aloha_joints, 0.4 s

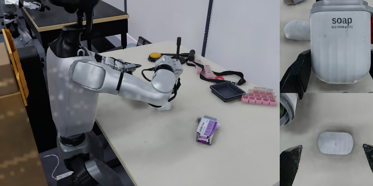R joints -71 -43 53 2 25 59 56, 312 -47 71, 7 47 -88, 98 -18 -2, 80. L joints -34 51 -47 15 -40 -14 -61, 244 49 43, -3 -94 -33, -100 3 1, 67. Camera -193 -736 612, 43 73 -53, 86 -50 0
[-0.600, 0.898, -0.818, 0.260, -0.698, -0.247, -1.064, 0.82, -1.231, -0.751, 0.918, 0.030, 0.438, 1.034, 0.979, 0.98]

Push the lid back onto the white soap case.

[-0.585, 0.898, -0.814, 0.304, -0.711, -0.273, -1.083, 0.33, -1.271, -0.739, 0.952, 0.082, 0.411, 1.077, 0.987, 1.00]
